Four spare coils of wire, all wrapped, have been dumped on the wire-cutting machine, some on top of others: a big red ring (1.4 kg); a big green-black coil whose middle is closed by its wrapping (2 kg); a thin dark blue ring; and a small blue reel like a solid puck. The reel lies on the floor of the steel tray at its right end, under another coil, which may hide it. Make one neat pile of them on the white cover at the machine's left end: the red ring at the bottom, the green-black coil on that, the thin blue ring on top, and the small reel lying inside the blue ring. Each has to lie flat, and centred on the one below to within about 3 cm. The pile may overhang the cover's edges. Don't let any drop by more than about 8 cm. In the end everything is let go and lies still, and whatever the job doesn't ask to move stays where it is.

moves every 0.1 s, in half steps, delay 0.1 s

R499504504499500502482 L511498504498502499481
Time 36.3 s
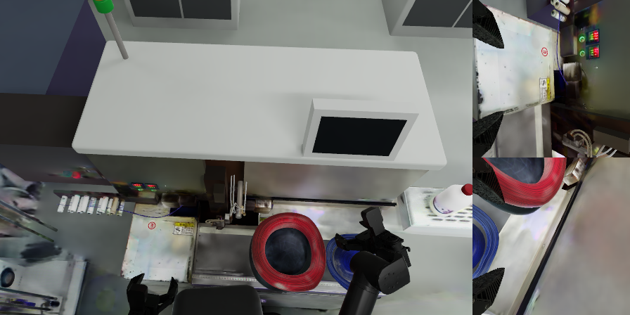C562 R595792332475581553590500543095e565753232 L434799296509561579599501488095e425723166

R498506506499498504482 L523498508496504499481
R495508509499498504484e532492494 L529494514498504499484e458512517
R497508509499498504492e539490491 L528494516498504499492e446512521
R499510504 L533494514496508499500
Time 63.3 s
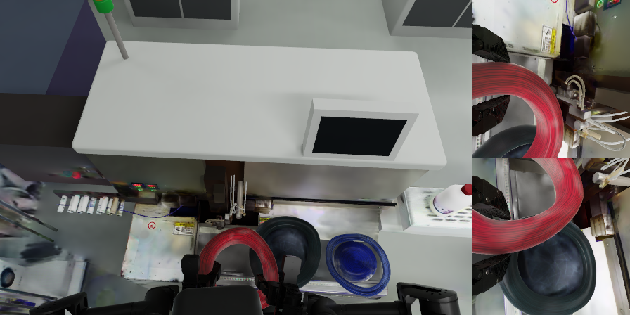C562 R526795290489589544598518488056e614709253 L473796302510577563599489497052e383733246

R470508500500494500490 L471502492
R473508499500494500490 L474504491500496500490
R473506499498494499490 L473504493500494500490
R472506501 L473504493
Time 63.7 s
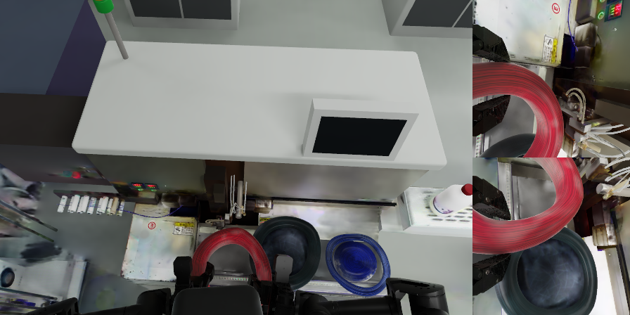C562 R521796290487589543598519491056e611713257 L467796302508577564599490500052e379731243

R470506500500494500490 L471502492500496500490
R470508500 L471502492500496500490
R472508501498494499490 L474504491500496500490
R470506500498494499490 L471504492500496500490
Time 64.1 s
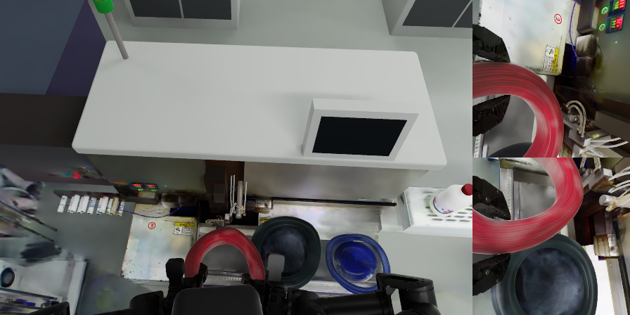C562 R515796291485589543598519494056e607717260 L461797301506576564599490503052e376727240

R472506501 L473502493500496500490
R471508498500494500490 L472504490498496499490
R470508500500494500490 L472504490500496500490
R472506501 L471504492500496500490e488486479
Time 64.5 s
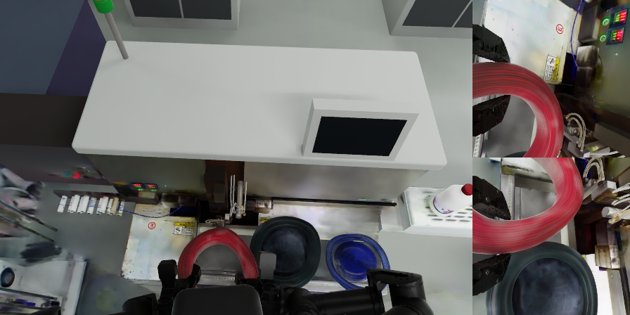C562 R509797292484589543598519498056e603720264 L455798300504576565599490506052e373724238

R473506499498494499490 L472504490500496500490
R470506500498494499490 L472504490500494500490
R470506502500494500490 L471504492
R470508500 L471504492500496500490
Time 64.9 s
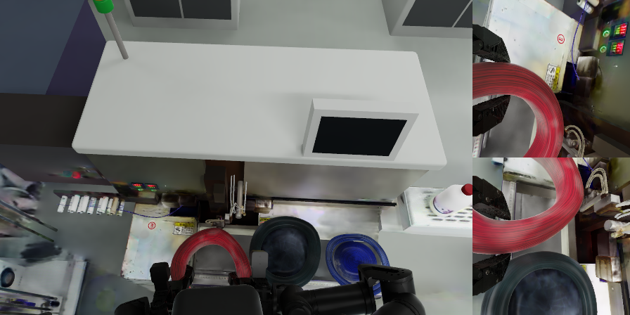C562 R504798293482589542598519501056e599723267 L449798299501576565599490510052e370721235

R470506500500494500490 L471504492500496500490
R470506500 L471504492500494500490
R470506500499494497490 L471504492
R471508498 L472506490498496499490
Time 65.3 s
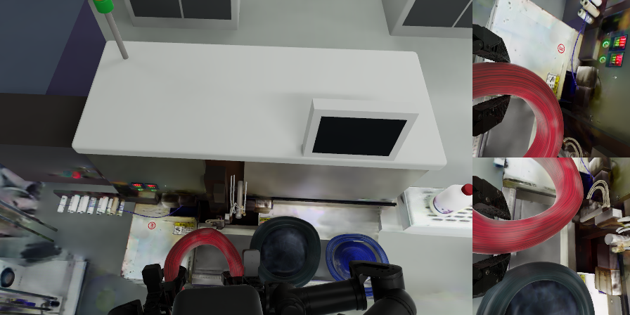C562 R498798294481588543598519504056e595726269 L443799298499576566599490513052e368717233

R471508503500494500490 L473506493500496500490
R471508503500494500490 L473506493500494500490
R471508503498494499490 L472506494
R470508502498494499490 L472506494500496500490
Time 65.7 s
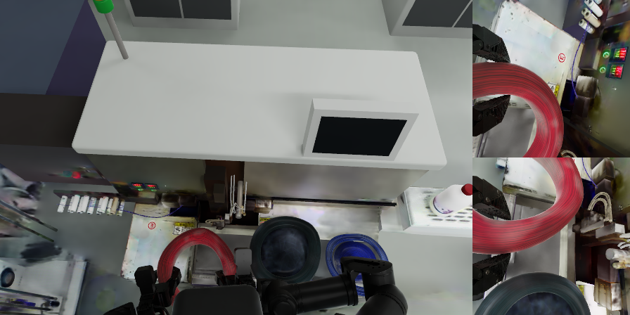C562 R492799295479588542598519508056e591728272 L438800297497575566598490516052e366713232

R469506504 L472504494500494500490
R470506502500494500490e470502523 L470504494
R470506502500494500490e472500526 L472504494500496500490
R471508503501494498490 L472506494500494500490
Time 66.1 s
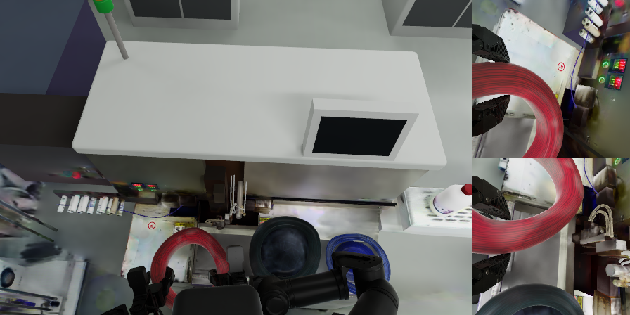C562 R487800297478588542597520511056e586729276 L432800297495575566598490519052e365710231

R473508505499494497490 L474508495
R472508507498494499490 L475508500498496499490
R473508512500494500490 L475506504500496500490
R472506513500494500490 L475504504500494500490
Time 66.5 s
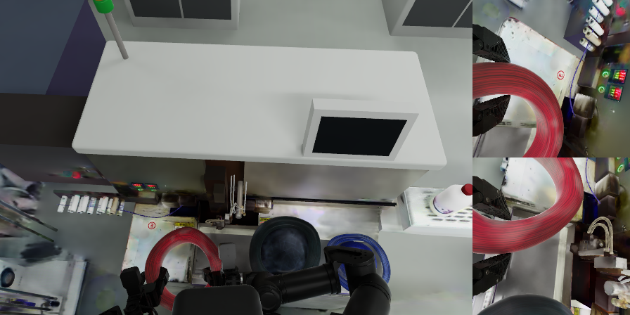C562 R481801299477588541597519514055e581729279 L427801297492575565597490523052e364707230

R473506512 L475504504
R473506512500494500490 L475504506502496501490
R472506513500494500490 L475506506502494501490
R474506512500494500490 L475506504
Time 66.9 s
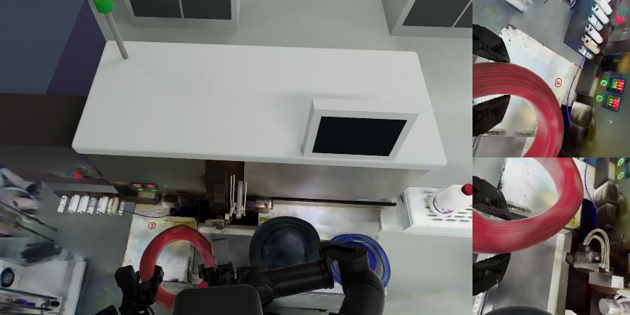C562 R476802302475588540597519518055e577729282 L422802298490575565596490526052e363706230

R476506515 L476506507500496500490
R477506517500494500490e477490522 L480504510500496500490
R478506520e477488522 L479504512500494500490
R477504522503494499490 L480504514
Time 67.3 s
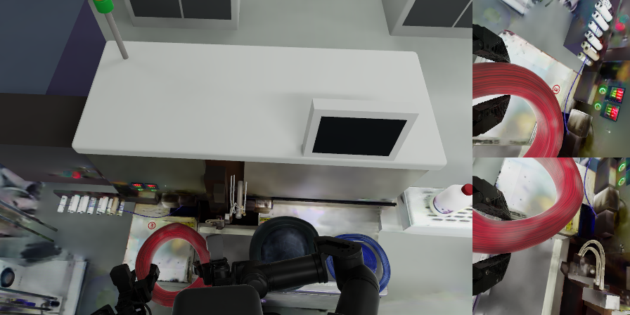C562 R472803305474588539596519521055e573728285 L418803300488575565595490529052e363705230

R478506520 L480506514502496501490
R478508520500494500490 L481506512502496501490
R479508518 L479506512500494500490
R478506520500496500490 L480504514
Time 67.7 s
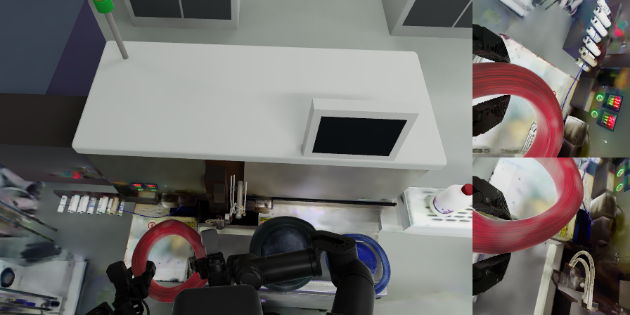C562 R468804309472588539595519524055e570727288 L414804302486575565594490532052e363705231

R477504522500496500490 L479504516502496501490
R477504522500494500490 L481504517502496501490
R479506522 L482504515502496501490
R479506522500496500490 L481504517502496501490
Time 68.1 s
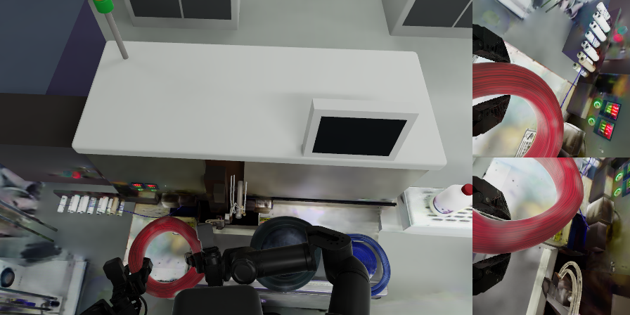C562 R463806314471587539594519528055e566725290 L409805305483574565593490535052e363705231

R479506522500496500490 L482504515500494500490
R481504523500496500490 L481504517
R479504522500496500490 L481504517502496501490
R480504521500496500490 L483504517
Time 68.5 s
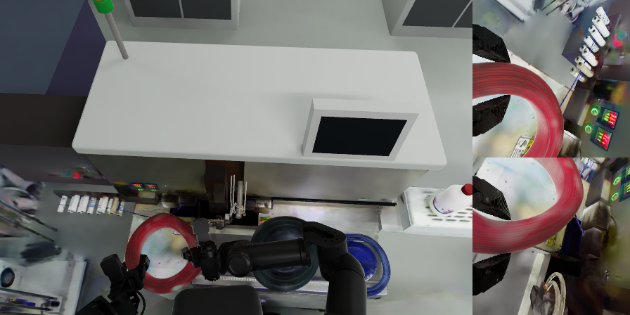C562 R460806318469587538593520530055e563724292 L407806308482574564592490538052e363705232

R487504512 L490504509500496500490
R490506511 L491506507
R488510511500498500490 L489510507
R488512511500496500490 L488510511502498501490
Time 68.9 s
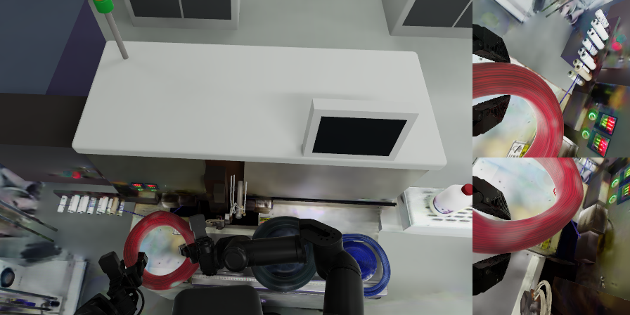C562 R458808322469587538593519532055e560724293 L404807310480574564591490540052e363706232

R490512511 L490512509
R491512507 L491512507500498500490
R489510507 L492510506
R492510506499498497490 L492508504
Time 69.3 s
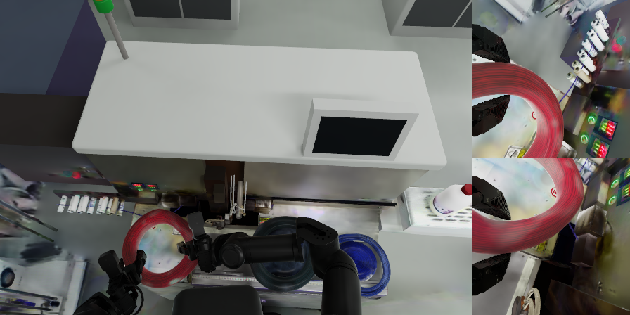C562 R456809324468587538592520534055e558724293 L403809312479574564591490541052e364707232

R492510504 L494508504500498500490
R494508504e493508495 L494508504
R494508504500498500490e496508494 L495508502
R495506502 L495504502
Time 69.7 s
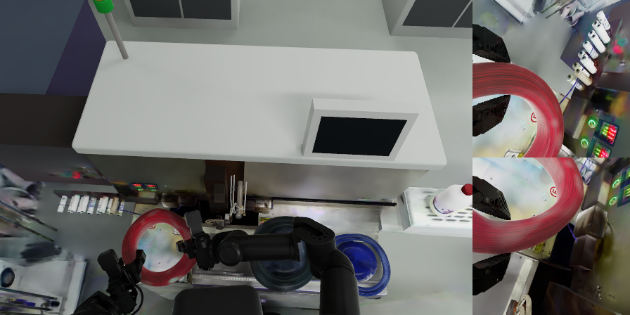C562 R454811326468587537592519535055e556724293 L401811313479574564590490542052e364708233

R496508499 L497506501
R498510499 L497510501
R499512497 L498512499
R499514497 L499512497
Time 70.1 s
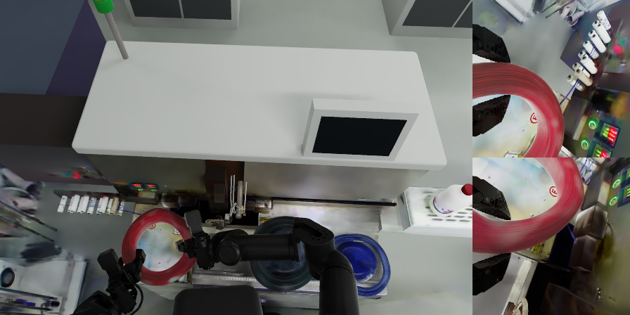C562 R454812326468587537592519535055e555725293 L401812313479574564590489542052e364709233

R498514495 L499512497
R498514495 L499512497500498500490
R499514496 L499512496
R498514493 L499512496
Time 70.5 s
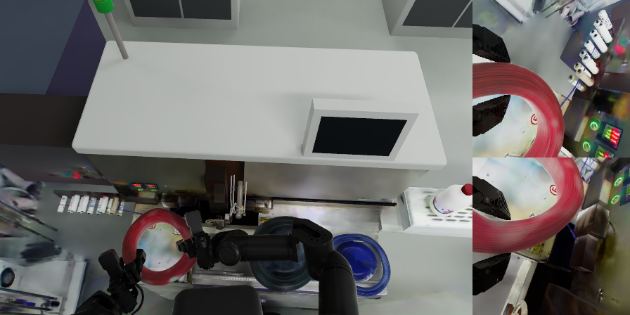C562 R454814327468587538592519535055e554725293 L401814313478573564590489543052e365710233

R498512493 L499510496
R501510492 L499508496
R501510490 L502506494
R501510490 L502506494
